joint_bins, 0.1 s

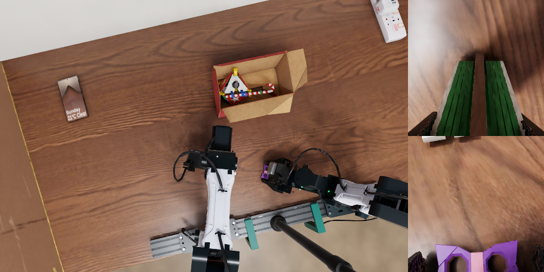R joints 57 93 8 48 -4 -2, 162 2 13, 38 67 -64, 86 -50 -1, 69. L joints -21 85 55 -61 0 -87, 225 175 88, 0 0 -100, 93 -37 0, 46. Camera 209 220 1043, 12 -3 -99, -23 -97 0

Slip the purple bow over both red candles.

128 128 128 128 128 128 191 128 128 128 128 128 128 1
